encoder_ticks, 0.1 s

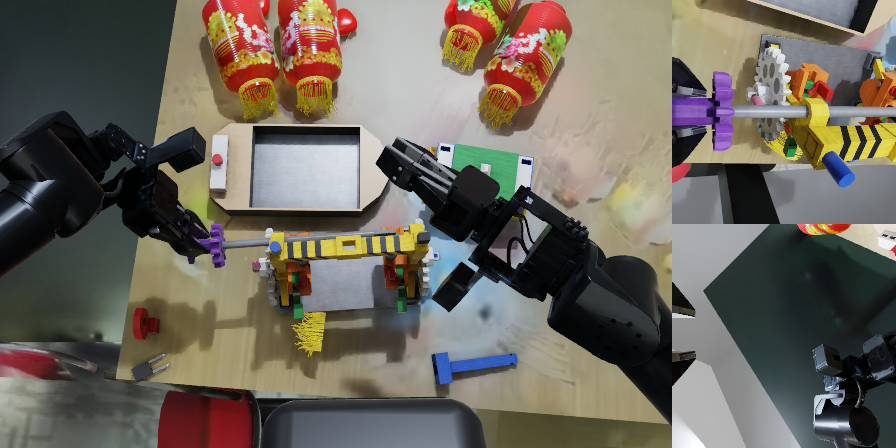R joints -2 -45 18 -130 88 -22 4, 423 -52 408, 60 80 -3, -56 44 70, 26. L joints -66 57 -90 -90 37 33 -72, 371 229 174, -40 -52 -76, -87 -5 49, 23. Camera 155 20 1162, 24 0 -97, 0 -100 0
2028,1533,2249,566,3051,1796,2089,26,1303,2693,1028,1020,2471,2426,1223,23

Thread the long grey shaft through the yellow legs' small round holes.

2028,1533,2249,566,3051,1796,2089,27,1302,2683,1030,1016,2476,2435,1229,0
